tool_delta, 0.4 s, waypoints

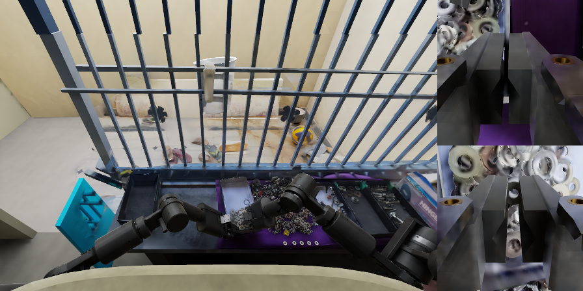R 121 769 368, -22 93 31, -8 -33 94, 6. L 69 769 323, 64 77 9, 14 0 -99, 3. Base. Camera 812, 0 68 73, 100 0 0

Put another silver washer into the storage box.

R501498497500500499515 L500500500500500500497 B500500500
